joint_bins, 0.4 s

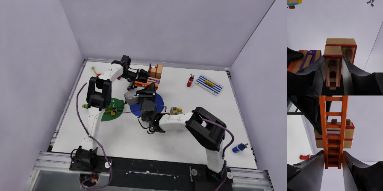R joints 58 117 62 56 53 -93, 382 25 209, 99 11 1, -1 -1 100, 31. L joints -13 144 122 -53 75 -105, 467 35 173, -14 -96 -26, 99 -14 0, 31. Camera -135 50 882, 56 2 -83, 7 -100 3

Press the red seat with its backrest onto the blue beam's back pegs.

125 128 127 132 128 126 0 128 128 128 128 128 128 0
